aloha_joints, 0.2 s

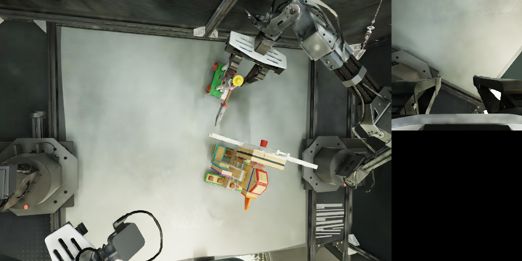R joints -43 38 -35 24 100 68, 261 -50 150, -45 13 -88, 30 95 -1, 37. L joints -32 -30 35 -1 85 -60, -110 303 198, -5 -2 -100, -85 -52 5, 50. Camera 144 198 711, -3 -24 -97, 1 -97 24
[-0.561, -0.528, 0.609, -0.011, 1.479, -1.055, 0.92, -0.755, 0.659, -0.619, 0.420, 1.752, 1.189, 0.67]

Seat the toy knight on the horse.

[-0.561, -0.528, 0.609, -0.011, 1.479, -1.055, 0.92, -0.814, 0.730, -0.688, 0.559, 1.837, 1.163, 0.00]
